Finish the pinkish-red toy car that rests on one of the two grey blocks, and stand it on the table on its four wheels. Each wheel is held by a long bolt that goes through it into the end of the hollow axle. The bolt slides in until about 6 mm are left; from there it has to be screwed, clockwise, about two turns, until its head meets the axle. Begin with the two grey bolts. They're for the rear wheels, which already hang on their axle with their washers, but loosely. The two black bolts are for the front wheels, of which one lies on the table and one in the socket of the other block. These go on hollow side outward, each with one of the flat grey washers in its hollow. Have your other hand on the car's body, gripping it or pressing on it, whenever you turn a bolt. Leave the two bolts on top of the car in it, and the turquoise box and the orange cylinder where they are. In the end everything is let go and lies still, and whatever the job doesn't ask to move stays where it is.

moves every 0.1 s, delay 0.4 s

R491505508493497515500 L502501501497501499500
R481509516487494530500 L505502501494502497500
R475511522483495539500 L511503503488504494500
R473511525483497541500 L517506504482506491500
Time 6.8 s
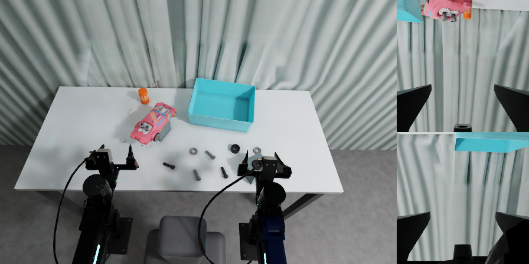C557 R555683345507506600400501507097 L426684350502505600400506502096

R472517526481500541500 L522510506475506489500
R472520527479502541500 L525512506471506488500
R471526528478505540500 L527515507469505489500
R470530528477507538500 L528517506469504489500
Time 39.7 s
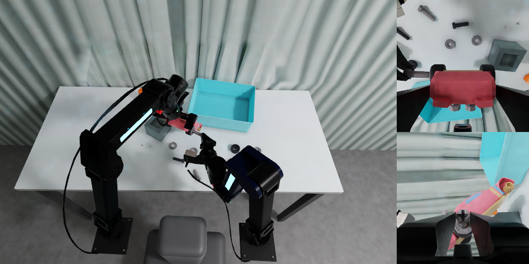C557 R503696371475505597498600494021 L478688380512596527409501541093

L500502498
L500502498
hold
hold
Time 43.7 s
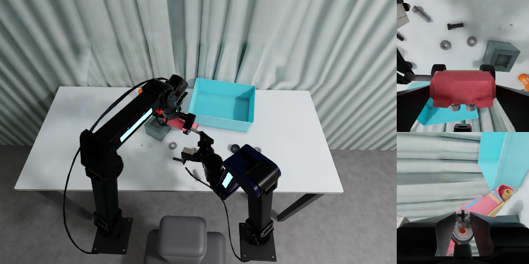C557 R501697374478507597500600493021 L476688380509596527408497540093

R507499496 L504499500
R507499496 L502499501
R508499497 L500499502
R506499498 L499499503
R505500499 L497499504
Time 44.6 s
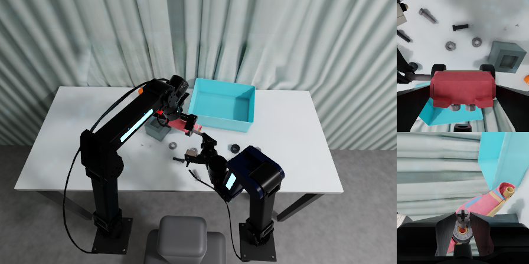C557 R504697372475507597500600493021 L478688378512596525409501542093

R504500500 L496500503
R508501501500505499490 L494500502501498502490
R510502502499506499490 L487500506503497505490
R510502502499506499490 L486500507503496506490
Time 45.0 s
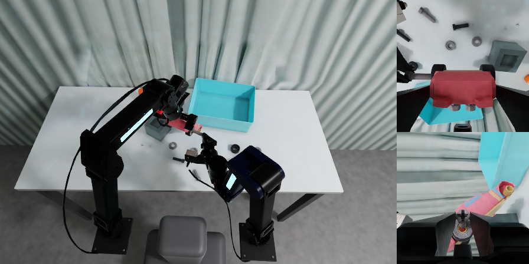C557 R503697372474506596500600493021 L478688379513596525409501542093

R508502502499504499490 L488500505503497505490
R506501501500503500490 L493500502501498503490
R504500501 L497500500
R503499501
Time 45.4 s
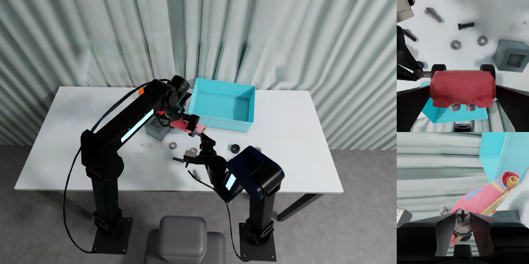C557 R502696371473506596500600494021 L480688378515596524410503543093

R501498501
R501499500
hold
hold
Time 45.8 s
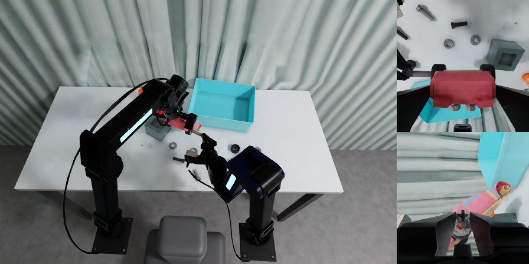C557 R504697372475507597500600493021 L478688379512596527409500541093

hold
hold
hold
R501500499500497501490
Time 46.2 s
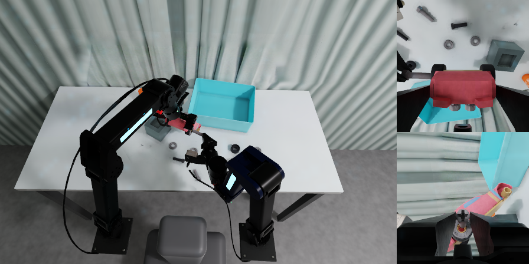C557 R504697372476506597500600493021 L477688379511596526409500541093

R502500498501494501490
R499499498501493502490
R496498499501494502490
R494499500500496501490
R494500502
R493501502
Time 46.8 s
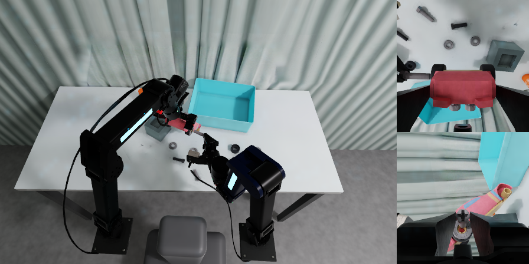C557 R505697371473506596499600494021 L477688379511596526409500541093

R492502502
R492503502
R492502503
R495502502
